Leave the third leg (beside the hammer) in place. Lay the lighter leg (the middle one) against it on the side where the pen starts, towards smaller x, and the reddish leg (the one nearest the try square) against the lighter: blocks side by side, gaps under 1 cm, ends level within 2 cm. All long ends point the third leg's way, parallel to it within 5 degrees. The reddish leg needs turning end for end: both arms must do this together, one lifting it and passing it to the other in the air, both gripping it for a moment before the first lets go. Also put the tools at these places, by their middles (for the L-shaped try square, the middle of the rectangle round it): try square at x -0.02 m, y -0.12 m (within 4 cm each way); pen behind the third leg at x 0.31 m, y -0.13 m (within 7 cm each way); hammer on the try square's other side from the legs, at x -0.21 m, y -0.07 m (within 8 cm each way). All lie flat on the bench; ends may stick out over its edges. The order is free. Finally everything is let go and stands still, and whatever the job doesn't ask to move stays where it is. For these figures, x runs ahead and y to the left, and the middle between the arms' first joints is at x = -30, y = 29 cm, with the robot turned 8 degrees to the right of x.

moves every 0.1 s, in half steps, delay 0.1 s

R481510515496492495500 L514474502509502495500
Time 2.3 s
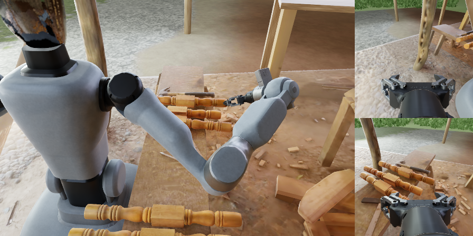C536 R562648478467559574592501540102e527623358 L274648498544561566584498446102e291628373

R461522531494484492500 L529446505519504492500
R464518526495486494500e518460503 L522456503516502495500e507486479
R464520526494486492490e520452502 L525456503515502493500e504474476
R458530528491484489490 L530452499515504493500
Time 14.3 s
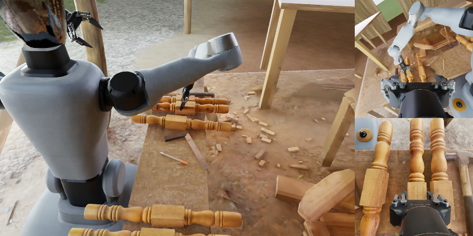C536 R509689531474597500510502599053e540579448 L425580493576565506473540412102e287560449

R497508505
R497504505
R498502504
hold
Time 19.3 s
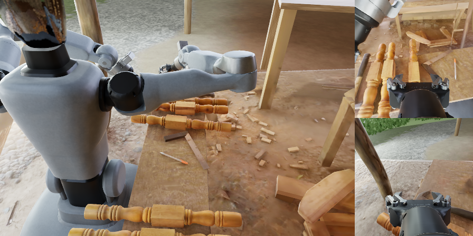C536 R486651555461558571592522532086e549585423 L481658500569571489478506403083e343571498

R485466497503516513500 L529542505494496502500
R490452497501524517500 L535550508493494501500e529560518
R485436491503526520500 L535554505493494501500e527570517
R484430487503526520500 L532546502493496501500
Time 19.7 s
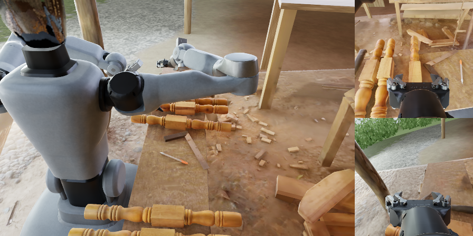C536 R483642554467553578593532517086e549586420 L488668501569572488482501402083e350579502

R485430481503526520500 L520522502
R487424480503526520500 L505506503
R492452486502514512500 Le491520502
R490450487502514512500 Le490522503
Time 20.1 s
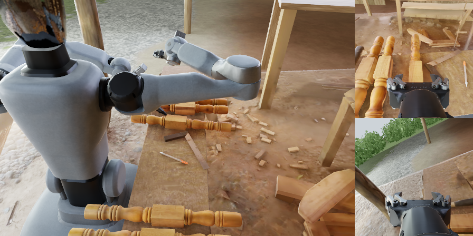C536 R480630551474549584590544502086e550587416 L490671501569572488482500402083e352585503

R496444483501524517500
R490448487504514512500
R491456489503512510500
R498460488500516513500
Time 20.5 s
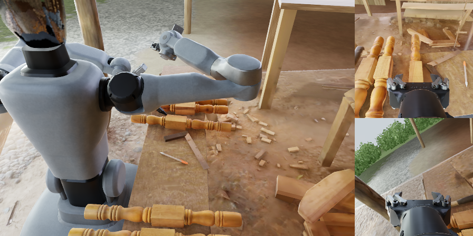C536 R480621548482547587584553490086e550587416 L490671501569571488482500402083e352587503

R491458489502512512500
R491466492502510509500
R493478495501506504500 Le496512501
R492482496501504504500 Le496512501
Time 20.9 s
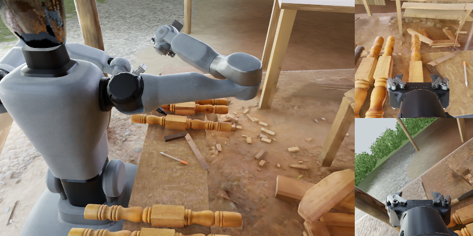C536 R478615546486545588580558484086e549586416 L490671501569572488482500402083e351587503

R495482497501506504500
R495484497
R495486497500502503500
R498488497501504504500
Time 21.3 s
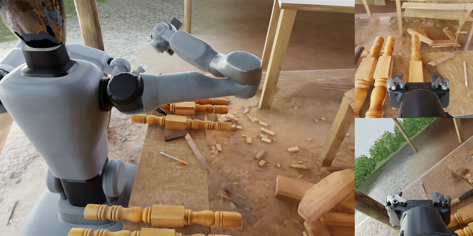C536 R478612546487545589578560481086e549585417 L490671501569571488482500402083e351588503

R496486498501504504500
R495488497500504503500
R496490498
R494496499
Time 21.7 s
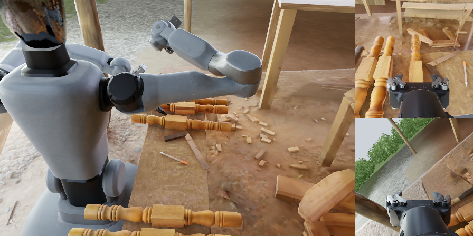C536 R478610545489544589576562479086e549584417 L490671501569571488482500402083e351588503

hold
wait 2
L517526499
L533550497
L528544493
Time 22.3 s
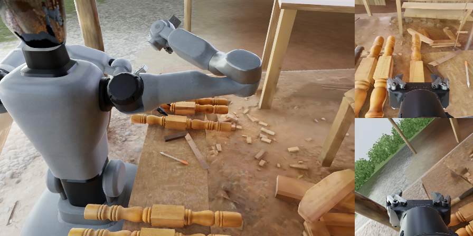C536 R477610545489544589576562479086e549584417 L494675501569571487482500402083e354591503

L522538498
L522538503
L520542497
L514530499
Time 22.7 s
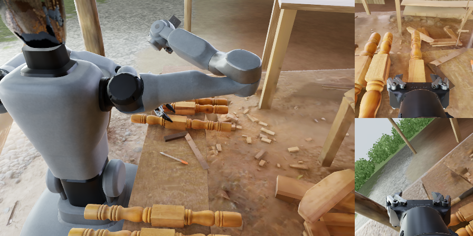C536 R477610545489544589576562479086e549584417 L498683500569571487482500402083e359596504

L511522501
L508520501
L508520501
L507516499
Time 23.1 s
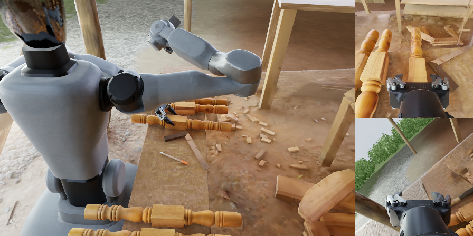C536 R477610545489544589576562479086e549584417 L500687500569571487482500402083e362599504

L507514499
L506512498
L506512498
L506512501
